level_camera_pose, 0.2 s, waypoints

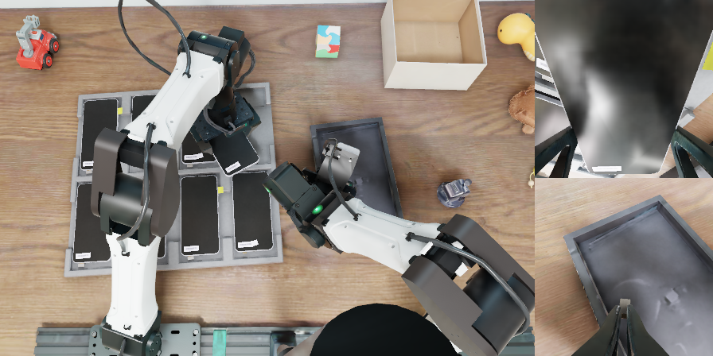R 115 831 295, 28 68 68, 92 2 -40, 7. L -92 812 362, 3 99 -14, 86 4 50, 76. Camera 885, -2 94 33, 100 2 0
R529708324528568568592502460007 L477703340503599486586504550076

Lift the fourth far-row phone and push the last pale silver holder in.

R522701320510565576599502485000 L482698337507599491573501568060
